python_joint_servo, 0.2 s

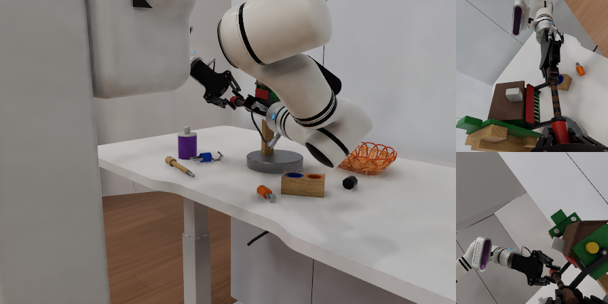R joints -4 116 -108 -54 -45 -70 78, 299 -28 163, 47 88 0, 74 -39 -54, 19. L joints -17 -106 83 77 96 81 -42, 355 82 166, 21 -81 -55, -62 32 -72, 22. Camera -362 -607 282, 69 68 -24, 70 -71 0
right.servo_j([-0.076, 2.023, -1.892, -0.940, -0.791, -1.214, 1.356])
right.gripper.move(0.019)
left.servo_j([-0.290, -1.856, 1.453, 1.339, 1.678, 1.408, -0.738])
left.gripper.move(0.022)

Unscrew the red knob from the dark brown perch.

right.servo_j([-0.089, 2.051, -1.828, -0.943, -0.867, -1.246, 0.929])
right.gripper.move(0.000)
left.gripper.move(0.000)
